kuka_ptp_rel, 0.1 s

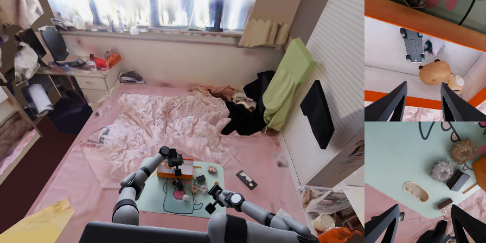R joints -46 88 -75 -134 -49 1 -35, 343 -206 134, 39 17 -91, 53 77 37, 60. L joints -41 13 -37 -70 -67 -40 -81, 554 60 90, 17 12 -98, -31 95 7, 39. Camera -122 -30 1197, 71 4 -71, 7 -100 2

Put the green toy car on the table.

R: PTP_REL {A1 -0.13, A2 -0.05, A3 -0.17, A4 0.09, A5 0.02, A6 0.00, A7 0.02}
R: GRIP(61.7)
L: PTP_REL {A1 0.00, A2 -0.01, A3 -0.01, A4 0.05, A5 -0.05, A6 -0.01, A7 0.05}
L: GRIP(39.0)
